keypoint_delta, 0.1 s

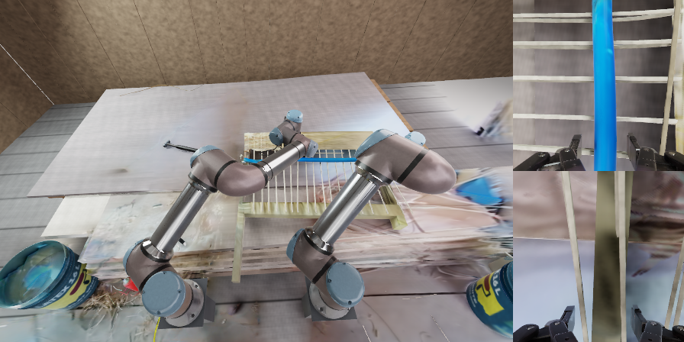R 683 952 767, 1 96 26, -100 1 2, 65. L 161 926 828, 0 100 0, 2 0 100, 54. Camera 1049, -2 78 63, 100 3 0

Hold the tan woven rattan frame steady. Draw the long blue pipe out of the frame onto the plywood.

R500502500459501499537500497 L500500500499500460500500540
